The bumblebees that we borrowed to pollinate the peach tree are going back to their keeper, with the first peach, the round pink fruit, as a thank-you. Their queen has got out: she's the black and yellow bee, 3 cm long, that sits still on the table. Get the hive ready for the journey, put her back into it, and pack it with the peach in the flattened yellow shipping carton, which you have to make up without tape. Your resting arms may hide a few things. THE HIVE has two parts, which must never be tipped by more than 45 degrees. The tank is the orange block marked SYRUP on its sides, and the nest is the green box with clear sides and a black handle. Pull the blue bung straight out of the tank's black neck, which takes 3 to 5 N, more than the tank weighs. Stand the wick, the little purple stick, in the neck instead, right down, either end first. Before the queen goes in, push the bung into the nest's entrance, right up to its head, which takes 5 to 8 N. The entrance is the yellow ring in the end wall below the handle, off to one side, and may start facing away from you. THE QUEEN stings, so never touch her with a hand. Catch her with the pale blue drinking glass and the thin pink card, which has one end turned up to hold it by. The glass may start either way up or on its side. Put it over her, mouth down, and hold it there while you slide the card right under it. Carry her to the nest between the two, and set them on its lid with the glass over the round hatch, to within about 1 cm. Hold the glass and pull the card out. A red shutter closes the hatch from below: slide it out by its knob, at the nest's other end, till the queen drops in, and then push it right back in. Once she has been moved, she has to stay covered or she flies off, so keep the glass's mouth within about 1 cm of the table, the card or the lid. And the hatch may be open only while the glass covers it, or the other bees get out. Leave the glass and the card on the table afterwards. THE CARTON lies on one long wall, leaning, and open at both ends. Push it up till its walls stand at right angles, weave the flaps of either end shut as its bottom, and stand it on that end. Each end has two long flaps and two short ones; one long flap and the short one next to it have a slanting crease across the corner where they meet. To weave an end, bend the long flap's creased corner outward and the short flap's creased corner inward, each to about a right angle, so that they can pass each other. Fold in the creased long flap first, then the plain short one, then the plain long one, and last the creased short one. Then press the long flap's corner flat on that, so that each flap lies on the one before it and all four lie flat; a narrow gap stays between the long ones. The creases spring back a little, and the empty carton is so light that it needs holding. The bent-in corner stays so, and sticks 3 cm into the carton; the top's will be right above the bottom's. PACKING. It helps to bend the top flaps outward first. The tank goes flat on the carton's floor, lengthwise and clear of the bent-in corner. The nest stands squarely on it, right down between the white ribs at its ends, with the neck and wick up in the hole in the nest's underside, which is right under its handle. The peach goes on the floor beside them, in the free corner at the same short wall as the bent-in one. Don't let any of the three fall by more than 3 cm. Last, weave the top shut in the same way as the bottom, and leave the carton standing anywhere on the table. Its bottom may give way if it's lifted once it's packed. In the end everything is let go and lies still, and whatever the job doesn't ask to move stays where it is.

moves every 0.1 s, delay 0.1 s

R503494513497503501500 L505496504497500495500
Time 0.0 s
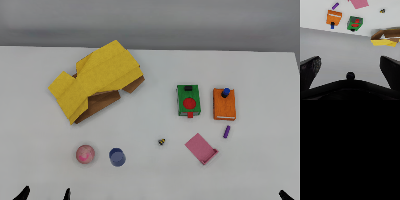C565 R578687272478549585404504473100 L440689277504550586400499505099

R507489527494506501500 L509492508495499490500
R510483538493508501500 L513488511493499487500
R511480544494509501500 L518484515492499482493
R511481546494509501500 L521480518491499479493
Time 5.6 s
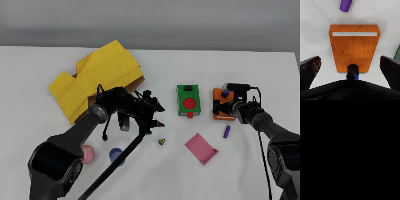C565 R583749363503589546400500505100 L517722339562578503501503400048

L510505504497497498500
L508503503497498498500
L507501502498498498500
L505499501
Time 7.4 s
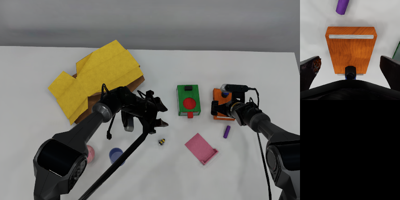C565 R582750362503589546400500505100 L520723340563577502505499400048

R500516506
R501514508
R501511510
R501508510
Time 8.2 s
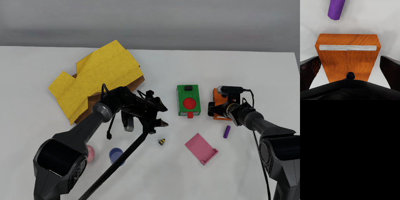C565 R581759365502589545400501504100 L520723340563577502505499400048

R502503506
R503503507
R503501506
R503500505
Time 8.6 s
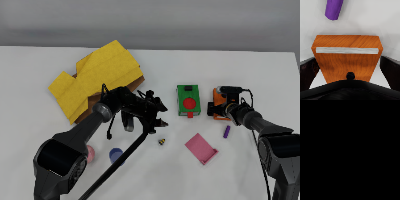C565 R581761366502589545400501504100 L520723340563577502505499400048

R503498504
R503498504
R503498504501501500460
R503498504501501500460
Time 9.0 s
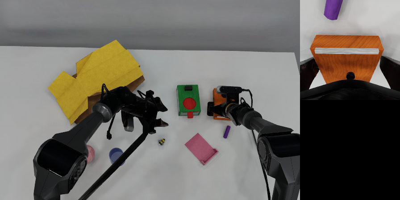C565 R581761366502589545400501504093 L520723340563577502505499400048

R502498503500500500460
R501498502500500500460
R501499502500500500460
R501499501500501500460
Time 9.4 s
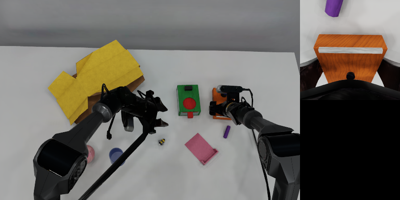C565 R581761367502589546400500504085 L520723340563577502505499400048

hold
hold
hold
hold
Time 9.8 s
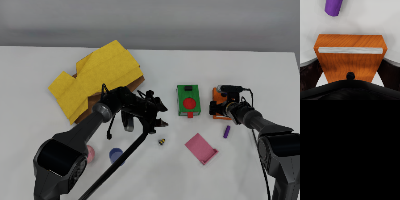C565 R581761367503589546400500505085 L520723340563577502505499400048

R499484499500499500490
R498470497500497500490
R490464492500490500490
R481463489502483500490
R474469485502478500490
